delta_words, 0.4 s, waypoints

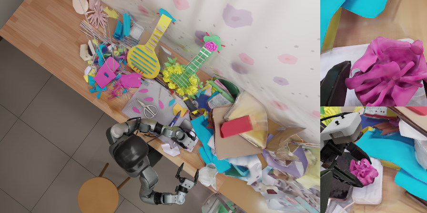R 164 1188 -248, 38 26 89, 91 6 -41, 82. L 181 1314 -131, 55 68 -48, -65 -1 -76, 58. Camera 1373, 0 100 8, 100 0 0

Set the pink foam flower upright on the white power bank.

R right 0 L down 16 near 2 tipaway 0 close 8
